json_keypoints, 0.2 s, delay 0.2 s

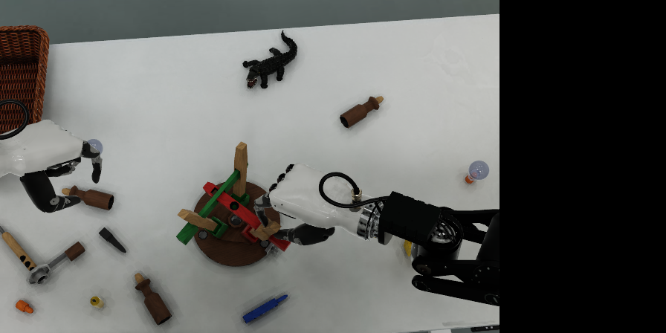R 326 -38 126, -38 67 -64, 66 68 32, 13, tips -66 120 166, -74 160 184, -68 118 134, -87 121 123, -107 124 112. L 388 218 182, -40 -44 -81, 77 -64 -3, 30, tips 29 114 189, 31 180 200, 38 127 148, 59 132 142, 80 136 135. Camera 102 10 931, 37 -3 -93, -9 -100 0
{"right": {"points": [371.5, -118.4, 202.9, 315.6, -48.7, 121.1, 337.3, -26.5, 131.7], "thumb": [-65.6, 119.9, 165.9], "index": [-73.8, 159.5, 183.6], "middle": [-67.8, 117.6, 134.5], "ring": [-87.4, 120.5, 123.1], "little": [-107.0, 123.7, 112.3]}, "left": {"points": [435.4, 270.2, 279.1, 407.3, 201.5, 181.6, 368.7, 233.5, 183.1], "thumb": [29.0, 114.2, 189.1], "index": [31.1, 180.3, 199.8], "middle": [37.7, 126.9, 148.3], "ring": [59.1, 131.7, 141.6], "little": [80.5, 135.5, 135.3]}}

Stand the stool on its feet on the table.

{"right": {"points": [379.6, -123.6, 227.1, 321.5, -44.7, 157.2, 335.6, -31.7, 162.9], "thumb": [-65.6, 119.5, 166.1], "index": [-73.8, 160.0, 183.6]}, "left": {"points": [435.3, 270.2, 279.1, 409.5, 199.6, 181.5, 366.3, 235.4, 183.1], "thumb": [29.1, 114.6, 189.1], "index": [31.1, 179.7, 199.8], "middle": [37.6, 126.9, 148.2]}}
